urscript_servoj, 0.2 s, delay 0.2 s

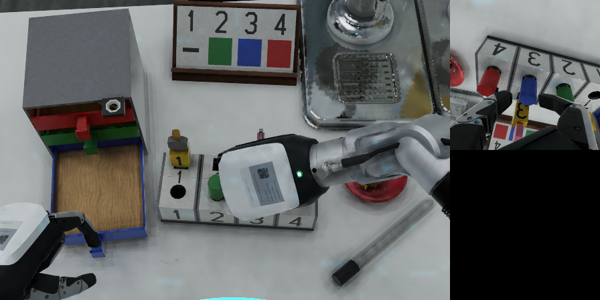R joints -65 -54 59 10 -80 -53 -26, 309 -32 116, 36 -3 -93, -18 98 -10, 30, tips 11 110 169, 8 161 177, -1 112 105, -22 117 102, -41 128 102. L joints -90 120 -147 -22 -1 -22 32, 214 188 130, 2 -69 -72, 100 -5 8, 33, tips 14 109 163, 20 164 177, 17 111 102, 38 117 97, 57 126 94. Camera -18 -4 843, 48 3 -88, 2 -100 -3
servoj([-1.1289, -0.9494, 1.0365, 0.1759, -1.3964, -0.9200, -0.4535]) # right
rq_move(175) # right
set_thumb([0.011, 0.110, 0.169]) # right
set_index([0.008, 0.161, 0.177]) # right
set_middle([-0.001, 0.112, 0.105]) # right
set_ring([-0.022, 0.117, 0.102]) # right
set_little([-0.041, 0.128, 0.102]) # right
servoj([-1.5626, 2.1028, -2.5699, -0.3883, -0.0193, -0.3884, 0.5549]) # left
rq_move(166) # left
set_thumb([0.014, 0.109, 0.163]) # left
set_index([0.020, 0.164, 0.177]) # left
set_middle([0.017, 0.111, 0.102]) # left
set_ring([0.038, 0.117, 0.097]) # left
set_little([0.057, 0.126, 0.094]) # left

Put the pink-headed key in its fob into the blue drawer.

servoj([-1.0085, -0.8284, 0.9641, 0.0996, -1.0510, -0.7710, -0.0504]) # right
rq_move(158) # right
set_index([0.007, 0.160, 0.176]) # right
servoj([-1.4024, 1.8069, -2.5929, -0.3730, 0.0263, -0.2190, 0.9242]) # left
rq_move(151) # left
set_little([0.057, 0.126, 0.093]) # left
